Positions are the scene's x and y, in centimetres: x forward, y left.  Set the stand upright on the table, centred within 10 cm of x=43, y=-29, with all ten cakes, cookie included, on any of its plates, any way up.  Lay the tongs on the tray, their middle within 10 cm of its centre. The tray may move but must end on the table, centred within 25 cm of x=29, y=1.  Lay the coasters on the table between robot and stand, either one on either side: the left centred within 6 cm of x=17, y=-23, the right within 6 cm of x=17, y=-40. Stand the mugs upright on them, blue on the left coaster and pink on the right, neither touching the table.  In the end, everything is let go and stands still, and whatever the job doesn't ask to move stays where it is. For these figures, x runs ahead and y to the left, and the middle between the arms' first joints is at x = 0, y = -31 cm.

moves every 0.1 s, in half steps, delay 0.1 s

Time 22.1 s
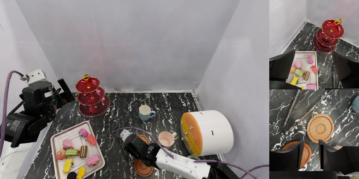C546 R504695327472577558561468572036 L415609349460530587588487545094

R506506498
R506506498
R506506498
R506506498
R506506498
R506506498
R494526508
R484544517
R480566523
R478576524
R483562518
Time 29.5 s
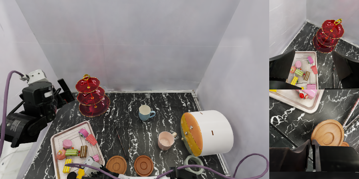C546 R464697292471578555561471574007 L415609349460530587588487545094

R500586506506506500494
R515582508507504496494
R511560507507504496494
R511546509507504496494
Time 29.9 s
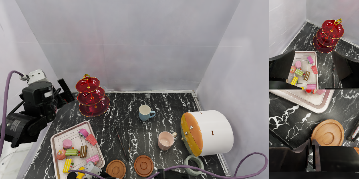C546 R465709292472578556561470573007 L415609349460530587588487545094

R507512508505504496494
R505494509500502494494
R506492505500502494522
R505492503500500494522
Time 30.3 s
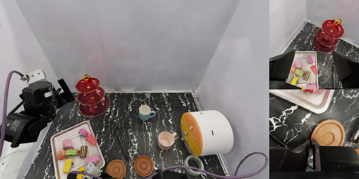C546 R465710293472577557562469572008 L415609349460530587588487545094

R505494503500500494519
R507494502500500494500
R507494502500500494500
R507494502500500494500
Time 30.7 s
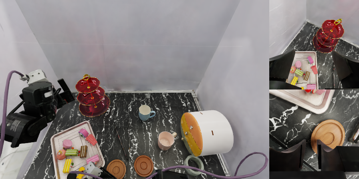C546 R465710293472577557562469572028 L415609349460530587588487545094

R505496503
R504498501
R504502501
R504504501
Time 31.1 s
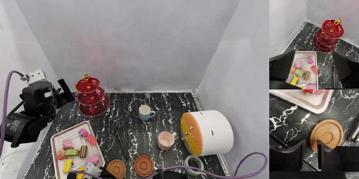C546 R465709293473578557561468572028 L415609349460530587588487545094

R503504501
hold
hold
hold
hold
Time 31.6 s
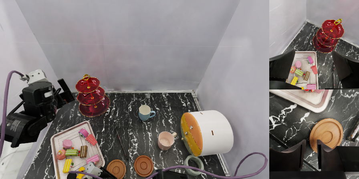C546 R466709293474578557561468572028 L415609349460530587588487545094

hold
hold
hold
R499476503502500508500 L503528501497496499483
R496452501505498515500 L503554501493494498483
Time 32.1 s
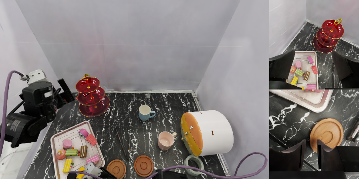C546 R466709293474578557561468572028 L415610349460530586588487545090

R508416519507496523500 L505600503489488497487
R520380536510496531500 L508620504490482495500
R543364570512494538500 L509632503493478492500
R558368599511494541500 L508632506497474490500
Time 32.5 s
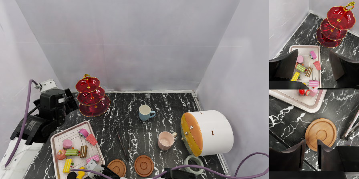C546 R469697297466573559563471572028 L417631349456541580586495550077

R572390612511492536540 L506630506499472490500
R568402611511488534540 L505628509500470492500
R559406601511482534540 L505630511500470492500
R555406596511478536528 L507638515498470492500
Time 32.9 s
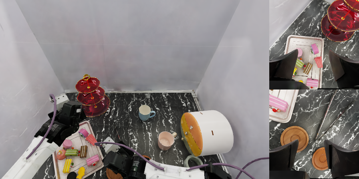C546 R483681317457564564569478569070 L418654348449548571580497560077

R555400596512476538524 L508648512496470493500
R553400595512474538511 L508648512496470493500
R549400591513472536500 L507632510498472494500
R546402588513472536500 L505618511498474494500
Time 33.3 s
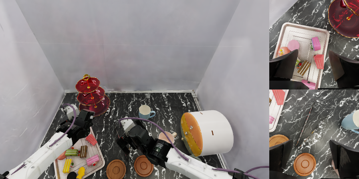C546 R498668337449554567572485568094 L420679349443556560573501569077

R542394588516470537500 L503586510503480497500
R536376589519470540500 L500562508504482499500
R535366592522468543500 L499530504506488500500
R533372592521468542500 L497510503507490502500
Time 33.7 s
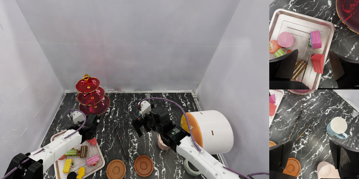C546 R511655354440543568573493568094 L421691350440559554568501574077

R530390583520468538500 L494502500506494505500
R524398572519468534500 L493500498504494505500
R509412548517470528500 L492500496502496506500
R499420532516472524500 L492502494502496506500
